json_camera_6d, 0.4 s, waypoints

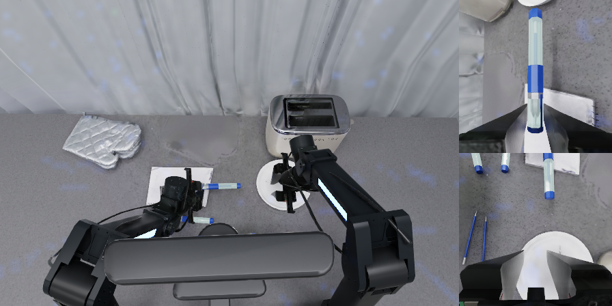R 133 108 843, -36 36 86, -1 -93 38, 31. L -88 110 892, 35 -23 91, 0 97 24, 18. Camera 929, -2 -47 -89
{"right": {"position": [0.133, 0.108, 0.843], "rotation": [-0.933, -0.126, -0.337, -0.012, -0.925, 0.379], "gripper": 0.031}, "left": {"position": [-0.088, 0.110, 0.892], "rotation": [0.937, 0.082, -0.340, 0.004, 0.970, 0.244], "gripper": 0.018}}

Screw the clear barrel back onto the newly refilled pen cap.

{"right": {"position": [0.132, 0.107, 0.841], "rotation": [-0.929, -0.118, -0.350, -0.022, -0.928, 0.371], "gripper": 0.032}, "left": {"position": [-0.189, 0.083, 0.935], "rotation": [0.922, -0.136, -0.361, 0.037, 0.962, -0.270], "gripper": 0.000}}
